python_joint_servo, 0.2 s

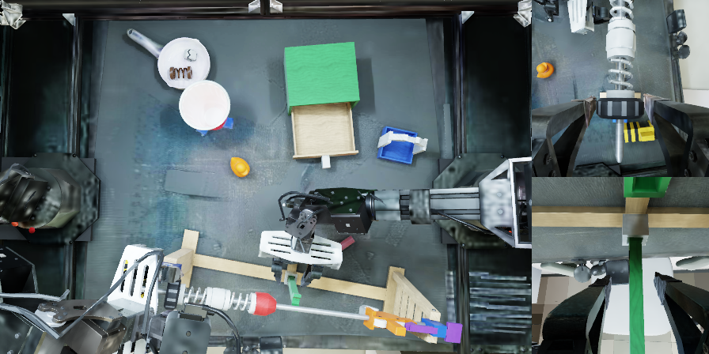R joints 1 16 21 53 55 68, -163 -58 78, -66 13 -74, -16 -99 -3, 39. L joints -25 -6 -6 5 84 -16, -139 119 302, -5 -31 -95, -99 15 0, 45. Camera -9 -22 846, 7 2 -100, 1 -100 -2
right.servo_j([0.022, 0.271, 0.363, 0.925, 0.954, 1.194])
right.gripper.move(0.039)
left.servo_j([-0.435, -0.108, -0.101, 0.091, 1.468, -0.286])
left.gripper.move(0.045)

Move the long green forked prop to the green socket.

right.servo_j([0.034, 0.289, 0.362, 0.926, 0.951, 1.216])
left.servo_j([-0.435, -0.115, -0.109, 0.088, 1.478, -0.284])
left.gripper.move(0.000)
